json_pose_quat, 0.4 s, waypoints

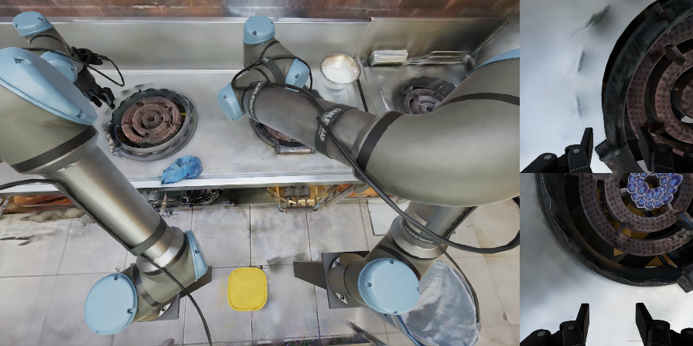R 574 -24 117, 0 0 -100, -69 -72 -1, 50. L 662 555 71, 0 0 -100, -22 -98 0, 50. Camera 73 3 768, 37 -5 -93, -5 -100 3
{"right": {"position": [0.574, -0.024, 0.117], "rotation": [0.003, -0.928, 0.373, -0.001], "gripper": 0.050}, "left": {"position": [0.662, 0.555, 0.071], "rotation": [0.002, 0.994, -0.110, -0.001], "gripper": 0.050}}

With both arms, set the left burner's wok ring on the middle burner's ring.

{"right": {"position": [0.584, 0.134, 0.116], "rotation": [-0.001, -0.979, 0.202, -0.001]}, "left": {"position": [0.662, 0.555, 0.070]}}
